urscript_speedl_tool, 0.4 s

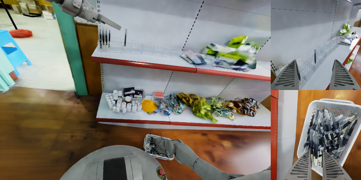R 300 924 398, -6 91 41, 15 41 -90, 35. L -112 136 672, 62 41 66, 73 0 -68, 119. Base. Head -14 42. Camera 1047, 9 65 75, 99 -14 0

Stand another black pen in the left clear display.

speedl(in_tool([0.000, 0.011, 0.018, -0.01, 0.00, 0.00]), a=5) # right
rq_move(180) # right
speedl(in_tool([0.000, 0.000, 0.000, 0.00, 0.00, 0.00]), a=5) # left
rq_move(1) # left
set_base([0.000, 0.000, 0.000])
set_head([0.00, 0.00])
